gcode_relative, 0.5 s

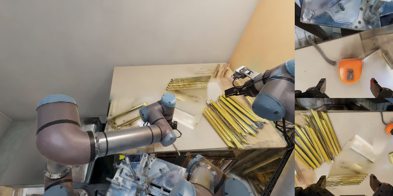R 379 -453 432, 49 0 -87, 0 100 0, 88. L 380 -129 106, 0 0 -100, 25 97 0, 87. Camera -64 -16 940, 66 -1 -75, -3 -100 -2

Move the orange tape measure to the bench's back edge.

T2 G91 G1 X-0.1 Y6.7 Z-26.3 A-0.2 B-0.1 C-1.7 S87.3
